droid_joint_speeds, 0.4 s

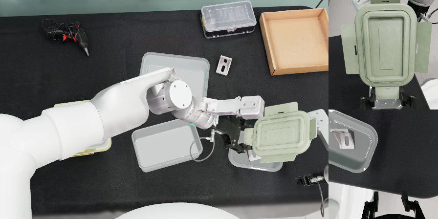R joints 79 90 -99 -119 111 56 -32, 308 -360 84, 18 4 -98, 23 -97 0, 45. L joints -89 5 113 -69 -70 10 -36, 399 -196 150, -14 -76 -64, -98 19 -1, 44. Camera 107 14 1055, 38 -1 -93, -4 -100 0

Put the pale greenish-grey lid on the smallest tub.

[0.00, 0.00, 0.00, 0.00, 0.00, 0.00, 0.00, 0.34, 0.24, 0.14, 0.03, 0.10, 0.24, -0.20, -0.06, 1.00]
